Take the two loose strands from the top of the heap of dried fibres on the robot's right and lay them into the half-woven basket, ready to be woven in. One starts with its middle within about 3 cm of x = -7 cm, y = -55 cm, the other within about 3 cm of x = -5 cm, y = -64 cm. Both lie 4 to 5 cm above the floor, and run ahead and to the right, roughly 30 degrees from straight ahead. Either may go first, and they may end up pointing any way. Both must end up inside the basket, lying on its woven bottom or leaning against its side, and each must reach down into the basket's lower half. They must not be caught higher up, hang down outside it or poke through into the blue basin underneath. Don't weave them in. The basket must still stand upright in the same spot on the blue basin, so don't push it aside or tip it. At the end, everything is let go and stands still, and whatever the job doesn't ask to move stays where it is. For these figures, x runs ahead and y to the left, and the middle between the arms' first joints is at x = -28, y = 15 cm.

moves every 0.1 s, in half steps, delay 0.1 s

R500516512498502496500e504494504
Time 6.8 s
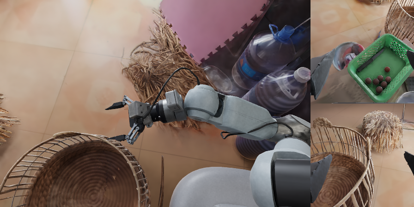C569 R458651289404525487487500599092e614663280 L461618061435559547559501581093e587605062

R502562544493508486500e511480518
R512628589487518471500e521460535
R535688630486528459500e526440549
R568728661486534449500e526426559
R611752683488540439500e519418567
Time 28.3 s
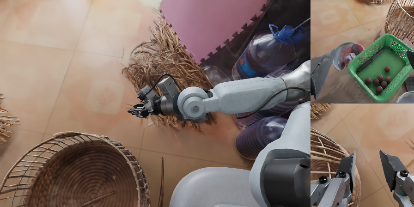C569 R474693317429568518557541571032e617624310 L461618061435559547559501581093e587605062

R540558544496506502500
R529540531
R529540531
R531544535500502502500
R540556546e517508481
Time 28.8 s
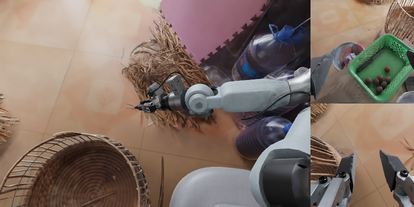C569 R481703325427566518557544570032e622624306 L461618061435559547559501581093e587605062

R529540529e511510484
R525538529498504500500
R527542533
R538556544
R527538531500502498500
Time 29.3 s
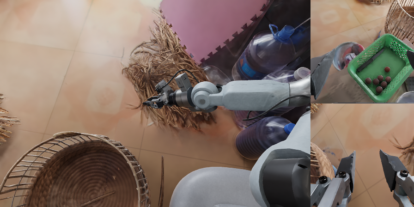C569 R488714333427566519558544569032e624625303 L461618061435559547559501581093e587605062

R527538531500502494500
R527544533
R534556541500500494500
R527540529
R523536529500500494500
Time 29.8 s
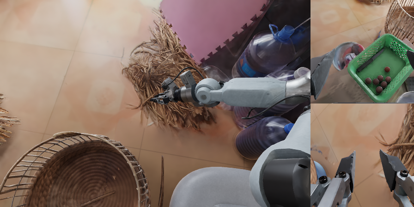C569 R496725342430569519560542568032e623625304 L461618061435559547559501581093e587605062

R527546531500498492500
R534556539502498490500
R525538527502500492500
R523538527502498490500
R525548531503496486500
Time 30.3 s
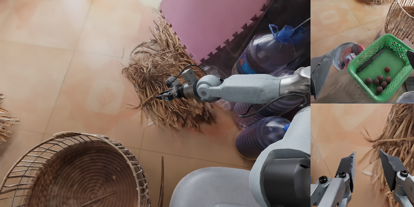C569 R503736349435573519562537569032e620626307 L461618061435559547559501581093e587605062

R532556539503496484500
R523538527502498490500
R523540527505496486500
R527552529505494480500
R531556537505494476500
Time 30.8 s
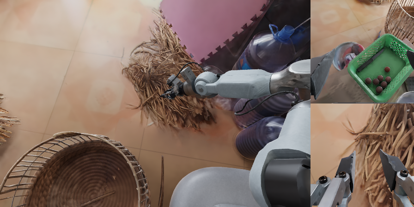C569 R509747356444581519563527572032e613627312 L461618061435559547559501581093e587605062

R533558537507492474500
R531556537507492474500
R527552533505494476500
R529552533507494476500
R529554535507492476500
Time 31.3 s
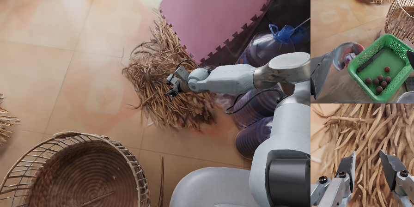C569 R517762365462590520563509577032e603629318 L461618061435559547559501581093e587605062

R527550531505494478500
R513528523502498488500
R511524518502498490500
R513526517502496488500
R514526513502496490500
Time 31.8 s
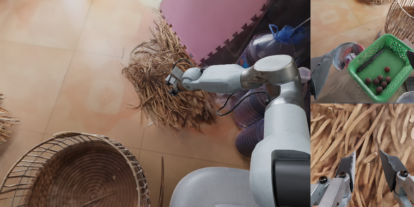C569 R523771371475594523559496580032e595634320 L461618061435559547559501581093e587605062

R510522510502498492500
R510518508502498492500e478502507
R506514508e478496511
R506510510502498494500
R506512508
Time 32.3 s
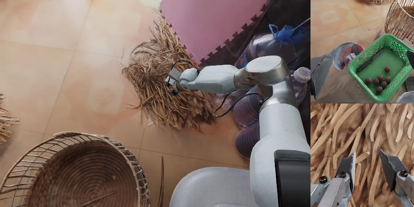C569 R525776374481595524557491582032e590637321 L461618061435559547559501581093e587605062

R504512508500498496500
R508512504500498496500
R502506502
Re492496506
Re494494506
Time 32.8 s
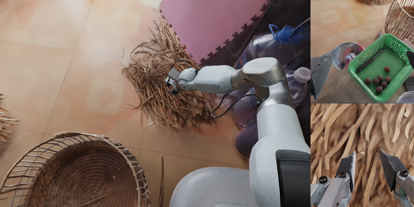C569 R526778375484596524556489582032e588638320 L461618061435559547559501581093e587605062

hold
hold
hold
R500516500
R500530502500502498500
R504540496
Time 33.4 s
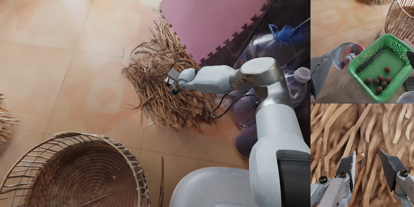C569 R526780375484596525556488582032e587639320 L461618061435559547559501581093e587605062

R502540498
R504532500
R502524500
R500514502500502500491
R500510500500502500491
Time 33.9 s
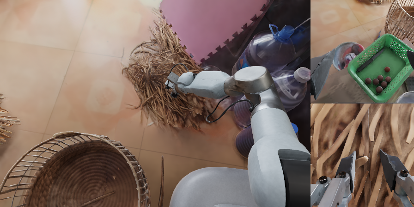C569 R527788375485596524557488582032e583646317 L461618061435559547559501581093e587605062

R500508498500500500486e488496506
R504508500500500500490e490494508
R506506502500498498485
R508506500500500498489
R510506500502500498484
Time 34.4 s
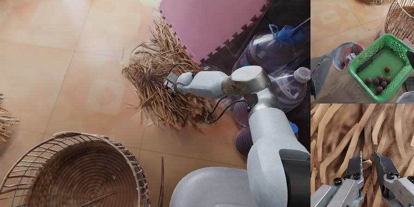C569 R525789375484596524557489582014e581647318 L461618061435559547559501581093e587605062

R508504498500500500487
R508504498500500500488
R508504498500500498488
R508504498
R508492498
R508480498
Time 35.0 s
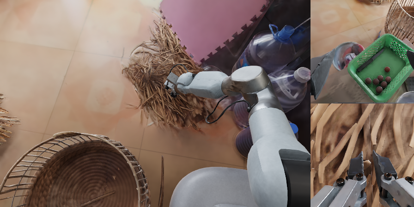C569 R526789375484596524557489581013e582645318 L461618061435559547559501581093e587605062

R504456498
R492436498
R492426498
R494426494
R494456492e499444522
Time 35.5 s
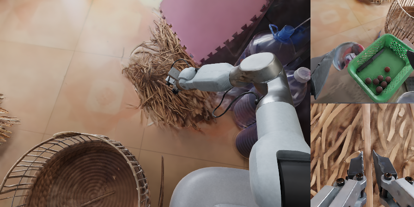C569 R527775376486596525558488581013e586634323 L461618061435559547559501581093e587605062

R494486494e494478510
R500502492
R498502496
R496500496
R496500496
R496500498
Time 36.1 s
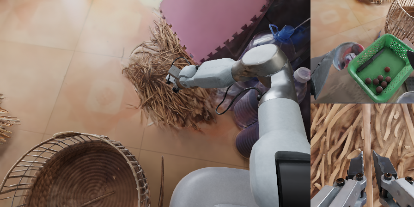C569 R527772375485596525557488581013e586628325 L461618061435559547559501581093e587605062

hold
hold
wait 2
R485484481496498508490
R469468465493496518490
R452448446491490526490
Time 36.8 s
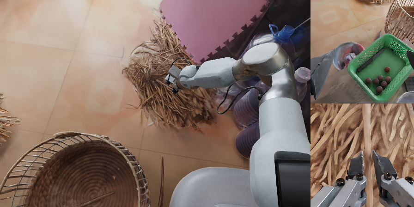C569 R524770373480595523557492582013e585625326 L461618061435559547559501581093e587605062

R445440430487488529490
R443438426485486531490
R445440426487486531490
R449440426487488529490
R447440422485488529490
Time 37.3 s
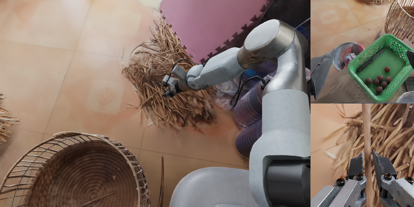C569 R508753357451586509548518586013e580606331 L461618061435559547559501581093e587605062

R451442420489484524490e593510480
R461440426491484520490e688544466
R435418413491488526490e728560455
R410398392489484532490e732566449
R403382386489484532490e739574442
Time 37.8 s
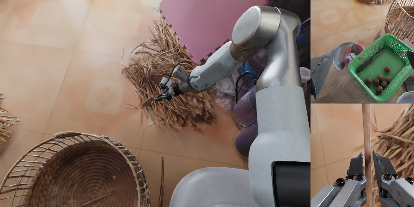C569 R499740345437578499536530588013e569595332 L461618061435559547559501581093e587605062

R425406413491488524490e728582443
R427400413493488524490e731592437
R424390411495488522490e731600433
R416376403495488522490e723606431
R431402419495492518490e699612436
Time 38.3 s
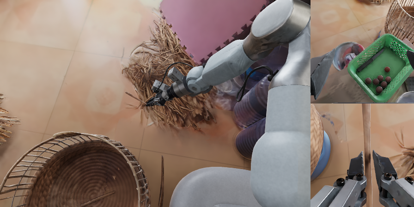C569 R487724332429570492525536590013e581591330 L461618061435559547559501581093e587605062

R426396411495492518490e677616437
R414388398495490518490e642612444
R422412405493490516490e596596458
R422404411495490516490e551564474
R435404435502492510490
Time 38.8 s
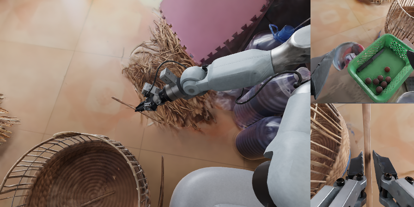C569 R475706318425565486516538591013e604602322 L461618061435559547559501581093e587605062

R442402446506492506490
R442400446506490506490
R446400446506490504490
R446400448508490502490
R444398446508490502490
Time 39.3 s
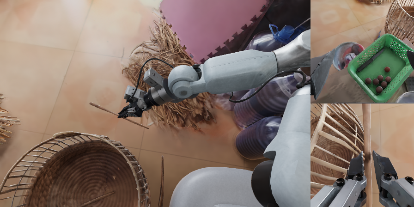C569 R461683305424563484508534594013e604606322 L461618061435559547559501581093e587605062

R444400446508490502490
R444402444510490502490
R442406442510490502490
R441414436510488500490
R439422431512486498490
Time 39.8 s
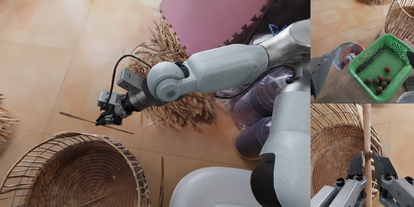C569 R448660291426565482501527596013e591606327 L461618061435559547559501581093e587605062

R443446436510486496490
R448470442510488496490
R454486448510490494490
R471490467506492496490
R475510471506492496490
